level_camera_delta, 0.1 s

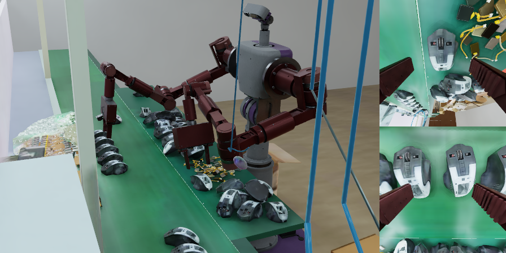R -393 750 1974, -11 99 -4, -35 0 94, 87. L 34 754 1630, 16 95 -28, 88 0 48, 84. Camera 836, 0 34 94, 100 0 0

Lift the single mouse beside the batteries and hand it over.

R500500500500500500501 L498498499500500500499
